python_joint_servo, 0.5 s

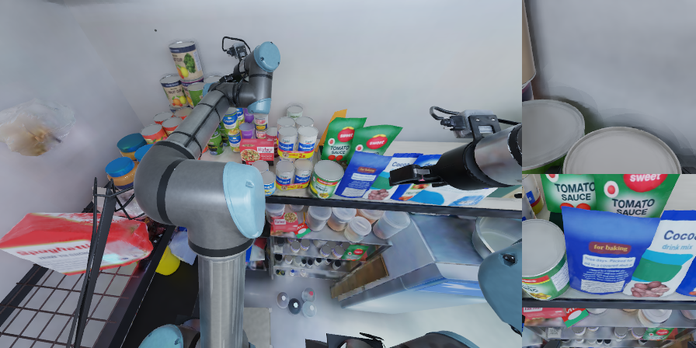R joints -72 -52 -113 -78 81 -165, 367 -317 260, 48 -2 -88, 0 -100 2, 88. L joints -94 -125 -55 -35 128 -204, 866 219 321, 69 57 -45, 64 -77 0, 82. Camera 76 1 596, 67 10 -74, 9 -99 -5
right.servo_j([-1.256, -0.915, -1.970, -1.357, 1.408, -2.872])
right.gripper.move(0.088)
left.servo_j([-1.642, -2.186, -0.958, -0.612, 2.242, -3.553])
left.gripper.move(0.082)

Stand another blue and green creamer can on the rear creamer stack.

left.servo_j([-1.689, -2.109, -1.055, -0.619, 2.279, -3.591])
